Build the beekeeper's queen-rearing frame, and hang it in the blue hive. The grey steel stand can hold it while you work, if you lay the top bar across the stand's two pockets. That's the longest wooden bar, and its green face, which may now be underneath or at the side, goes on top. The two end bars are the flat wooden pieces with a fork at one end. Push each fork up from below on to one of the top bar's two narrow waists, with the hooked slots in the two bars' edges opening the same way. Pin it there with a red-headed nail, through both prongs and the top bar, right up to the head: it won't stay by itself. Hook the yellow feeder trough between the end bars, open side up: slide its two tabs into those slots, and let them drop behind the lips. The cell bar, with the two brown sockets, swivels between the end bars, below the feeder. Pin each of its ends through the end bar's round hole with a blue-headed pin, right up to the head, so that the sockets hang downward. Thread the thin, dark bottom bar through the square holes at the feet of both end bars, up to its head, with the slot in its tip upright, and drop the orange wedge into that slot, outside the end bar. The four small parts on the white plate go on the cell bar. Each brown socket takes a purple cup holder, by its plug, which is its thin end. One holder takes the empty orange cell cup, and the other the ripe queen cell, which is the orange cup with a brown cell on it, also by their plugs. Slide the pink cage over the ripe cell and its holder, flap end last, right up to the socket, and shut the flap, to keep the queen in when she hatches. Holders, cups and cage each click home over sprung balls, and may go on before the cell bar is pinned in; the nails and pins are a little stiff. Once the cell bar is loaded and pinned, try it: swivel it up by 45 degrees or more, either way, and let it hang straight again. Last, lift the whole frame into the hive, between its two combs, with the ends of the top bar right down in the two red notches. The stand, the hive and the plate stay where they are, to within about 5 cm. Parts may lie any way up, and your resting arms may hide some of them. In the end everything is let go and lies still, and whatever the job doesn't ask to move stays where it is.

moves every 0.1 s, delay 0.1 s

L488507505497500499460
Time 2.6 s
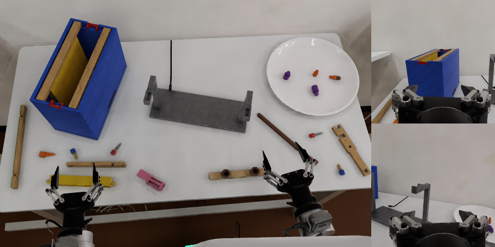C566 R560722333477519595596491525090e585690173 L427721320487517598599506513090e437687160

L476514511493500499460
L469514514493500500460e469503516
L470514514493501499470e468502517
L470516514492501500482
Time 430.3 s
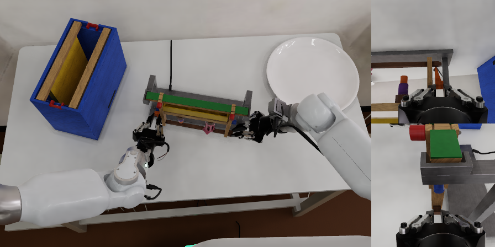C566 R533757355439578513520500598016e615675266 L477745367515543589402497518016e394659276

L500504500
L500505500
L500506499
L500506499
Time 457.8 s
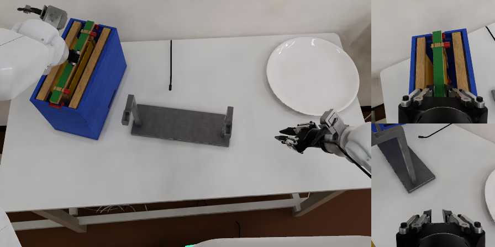C566 R566744349454580539567502575024e638652244 L418714395497589546594518472022e422588292

L501505501
L502505501
L501506501
L501505501
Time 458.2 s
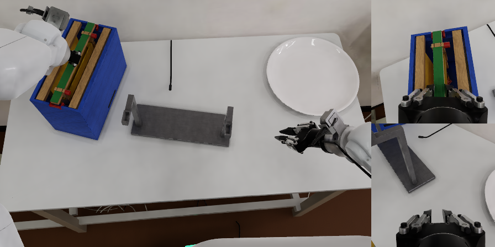C566 R566744349454580539567502575024e638652244 L418716395496589545594518472022e423589293

L501505501
L502506501
L501505500
L500502500
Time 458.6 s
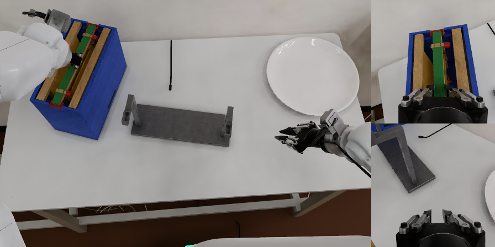C566 R566744349454580539567502575024e638652244 L418718395496589545594518472022e423591294

hold
hold
hold
hold
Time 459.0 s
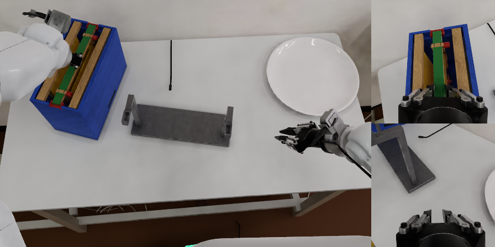C566 R566744349454580539567502575024e638652244 L418718396496589545594518472022e423591294

hold
L501501500500500500515
L501501500500500500515
L500500500500500500513
hold
L500501498
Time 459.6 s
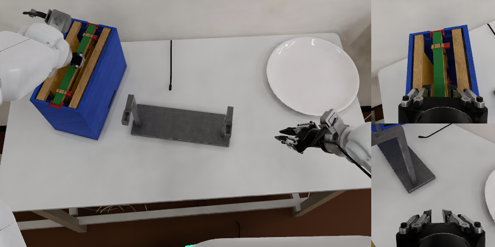C566 R566744349454580539567502575024e638652244 L418718396496589545594518472036e423591294

L500501498
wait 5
R486504495499505499526 L500498499
R473507491497510499526 L500496498
R459509484496509500518 L500494497
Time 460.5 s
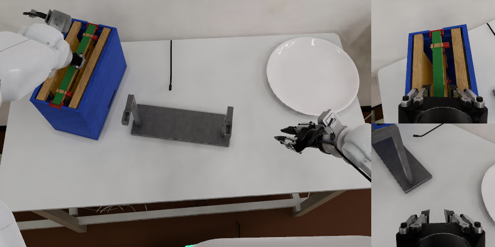C566 R565745349459581541571501570039e637653244 L418718395496589545594518472036e423590294

R459509485497509500505 L500494496
R458508484497509500500 L500495497
R458509484496509501500e489517513 L500495497
R456508486496509501500e487518517 L499495496
